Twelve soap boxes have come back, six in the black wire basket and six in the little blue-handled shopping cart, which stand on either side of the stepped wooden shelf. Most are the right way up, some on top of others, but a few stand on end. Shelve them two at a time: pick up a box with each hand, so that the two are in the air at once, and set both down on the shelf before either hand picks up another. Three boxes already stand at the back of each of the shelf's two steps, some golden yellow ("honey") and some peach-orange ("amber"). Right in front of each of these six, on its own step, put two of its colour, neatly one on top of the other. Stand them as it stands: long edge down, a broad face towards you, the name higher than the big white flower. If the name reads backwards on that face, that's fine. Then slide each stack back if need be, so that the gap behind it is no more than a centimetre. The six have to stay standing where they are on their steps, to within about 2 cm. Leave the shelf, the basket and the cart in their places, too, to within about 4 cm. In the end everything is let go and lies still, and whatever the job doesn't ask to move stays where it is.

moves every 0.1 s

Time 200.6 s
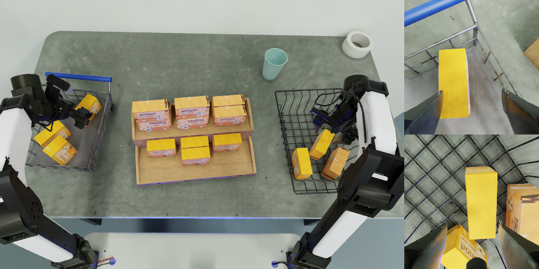C565 R602700344500600499580499440050 L412691362527582551587502451061

R507502501501497500500 L491501506500497498500
R504502501 L493501505
R503503501500498501500 L494500505500498499500
R504503501 L494500504
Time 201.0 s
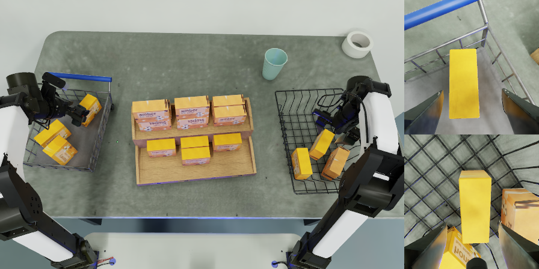C565 R604701343500600498582499442050 L409691363526582552588502453061

R505502501500497500500 L493501504499498499500
R504501501 L494502504499498498500
R502500502 L497502502
R501500502
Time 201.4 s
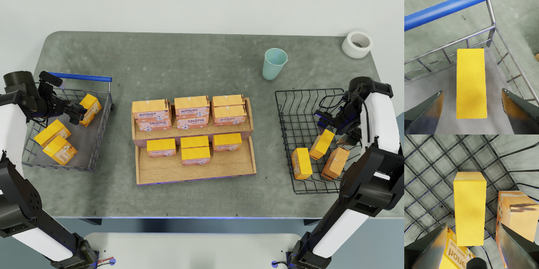C565 R605701343500600498583498444050 L407691364526582552589500454061

R500500502
R500500502
R500500502
R499500502
R499500502
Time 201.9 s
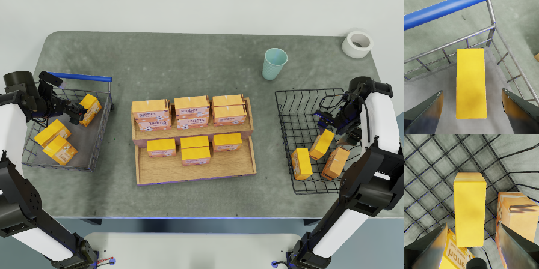C565 R606701343501600498583498444050 L407691364527582551589500454061

hold
hold
R499503501 L500503502
R498506501501499500500 L501506504
R497514501 L502512507
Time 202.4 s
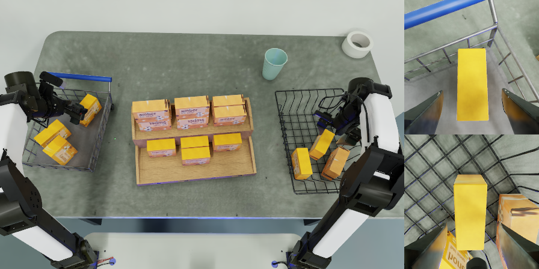C565 R606703344501600499583499444050 L407693365527581551589499454061

R497518501502499500500 L504517510501500501500
R498517502 L505517509
R499514502 L503514509
R499510502 L501511507
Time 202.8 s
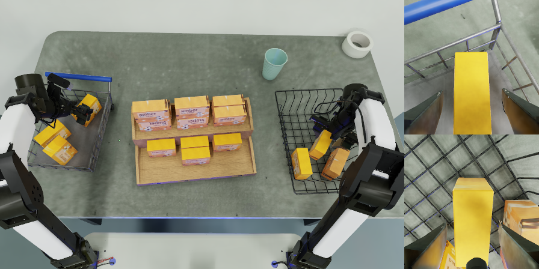C565 R605709344501600500583499445050 L409698368527581552589499454061

R498509501 L501509505
R498507500 L501507503
R498506500 L501505503
R499503500500500501469 L500504502500499501460
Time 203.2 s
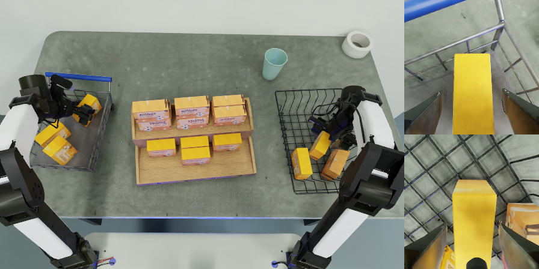C565 R605711344501600501583499445044 L409700370527581552589500454054

R499502499500500501469 L499502501500500501460
R499501499500500500481 L499502500500500501472
R499501499500500500485 L500502500500500501486
R499501499500500500486 L500502500500500500486
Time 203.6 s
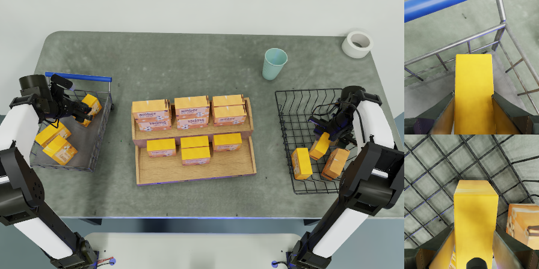C565 R605711344501600501583500445033 L409701370527581552589500455033

R499501499500500500486 L500501500500500500487
R499501499
R499496499 L500496499
R499491499 L500491499
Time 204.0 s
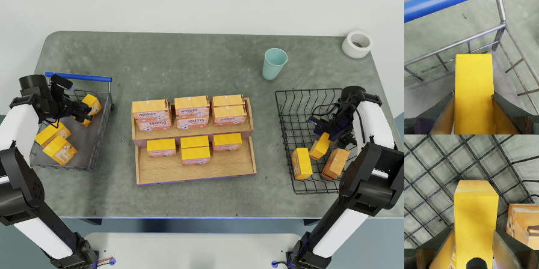C565 R605711344501600501583500445033 L409700370527581552589500455033

R499481499 L500481499
R500472501 L500472500
R500478501 L500477501
R500489499 L500487501
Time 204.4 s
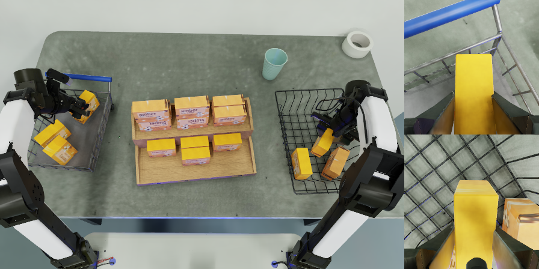C565 R605705344500600501583500445033 L409695370526582551589500455033

R500496499 L501494500
R500496500 L500494501
R500496500 L500494502
R500496500 L500494502
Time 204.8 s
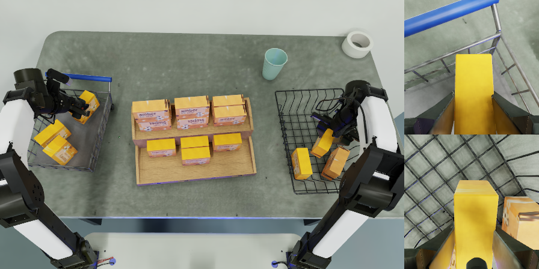C565 R605705344500600501583500445033 L409695369526582551589499455033

R500496501 L500495501
R500497501 L501496500
L501497500
L501498500
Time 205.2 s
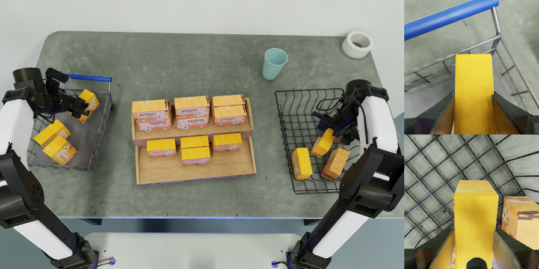C565 R605704344501600501584500445033 L409694370526581552589500455033

hold
hold
R500493499500501500490 L501494496501502501490
R501487498501503501490 L502489492501504501490
R498475495502507501490 L507479483502509501490
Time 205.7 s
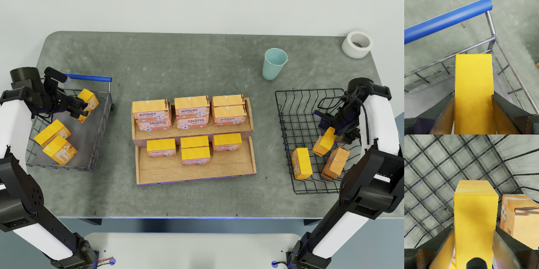C565 R605700344501600502583500444033 L410690368528581552588501452033

R495467491502511502490 L511473475502512502490
R484469490502512503490 L518475472502514502490
R475477490501513503490 L522482472502514502490
R473485491501511503490 L522490474501513502490
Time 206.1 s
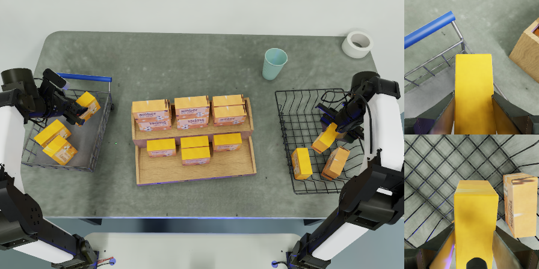C565 R598689341499600506574504433033 L416681358534580550579505439033

R470490491501512503490 L525495475501513502490
R467493491501512502490 L528499475502513502490
R464494492501512502490 L531500474502513501490
R465496492502512502490 L531501475502513501490
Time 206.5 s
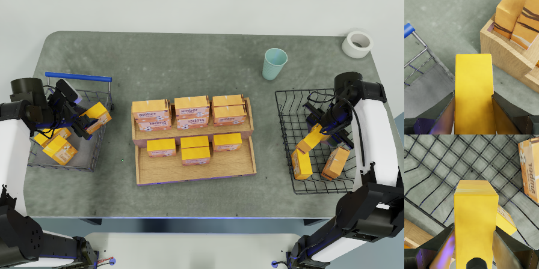C565 R585685337497600507565508425033 L427679348540579547568509427033

R465498492502513502490 L531502475502513501490
R465499494502513502490 L530503476502512502490
R465500495503513501490 L530503476502512502490
R465502495503513501490 L530504477502512502490
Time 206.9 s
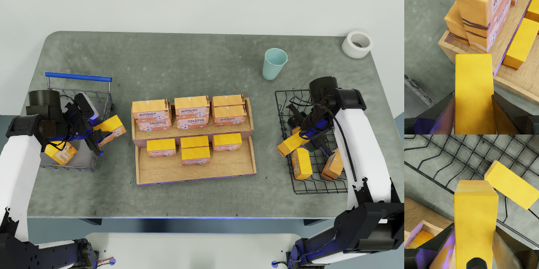C565 R570685334496599511555511417033 L439680338546579542556512418033

R466502495502513501490 L529505477502512502490
R467505495502513501490 L528507478503511503490
R467507495503513500490 L528508479503511503490
R468508495503513500490 L528508480503511503490
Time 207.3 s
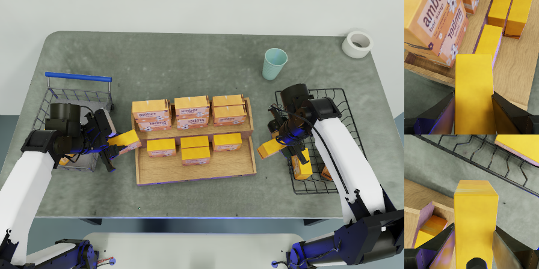C565 R556686331495599513543514411033 L451682329550578536542515410033

R468509497503513500490 L528511482503511503490
R468512497503513501490 L529514483503511503490
R469513497503513501490 L528515485503510502490
R469515499503514501490 L526518491503510502490
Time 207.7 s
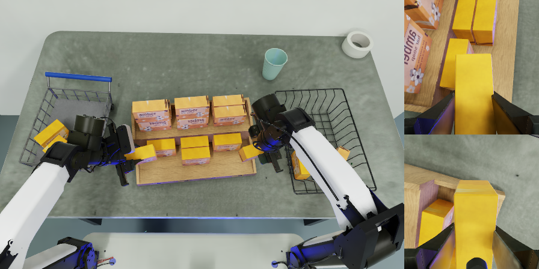C565 R542690329495598517531517407033 L462687322554579530526519405033

R471516501503513500490 L523520497503508502490
R476516501503511500490 L519519500503507502490
R485511502502509500490 L513513501502505502490
R489510504502507499490 L510512504502504501490
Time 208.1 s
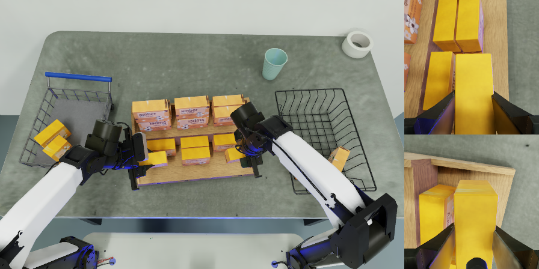C565 R533695328496598519521520404033 L469693321555579527517521404033

R491511504502506499490 L509513505502503501490
R491510503502506499490 L508513505502503501490
R493509503501505499490 L507510504502503501490
R495508503501504499490 L505508504
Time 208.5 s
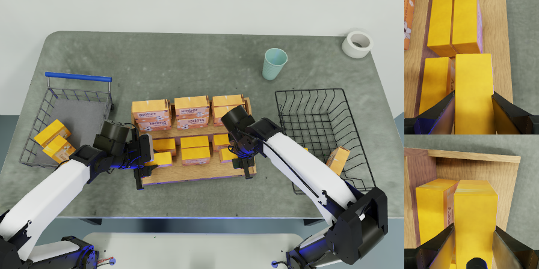C565 R529698329496598521516521403033 L472697322556579526514522403033

R497506503501503499490 L504507502
R497506503501503499490 L503507502501502502490
R497507502501503499490 L503508503
R496507502501503499490 L503508504
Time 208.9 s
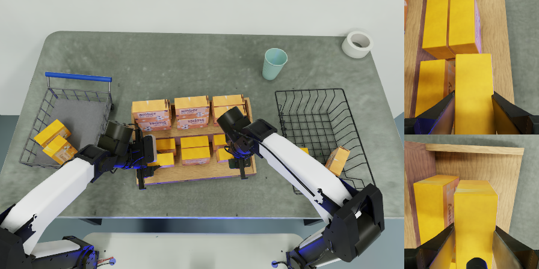C565 R527699329496598521513522403033 L474699323556579525512522403033

R498507502501503498490 L503505504501501501490
R500505502 L502503502
R502503502 L501502501
R503503502
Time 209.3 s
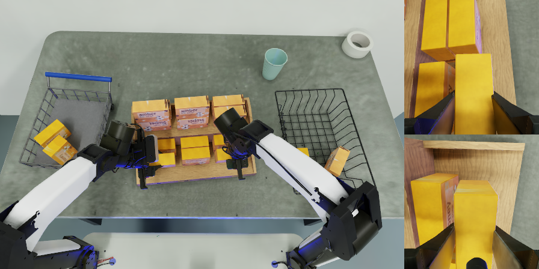C565 R526700329497598522512522403033 L474700323556579524511522403033

R503502502
R502502502 L500502501
R502502501 L500502501
hold
